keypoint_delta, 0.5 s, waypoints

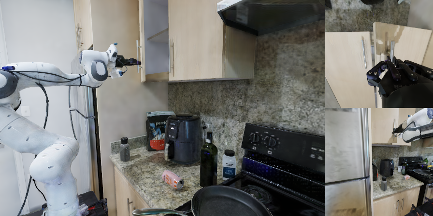R -152 -152 1072, 79 2 61, -61 2 79, 14. Camera 552, 0 13 99, 100 2 0

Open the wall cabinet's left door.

R414502509502497491522495473
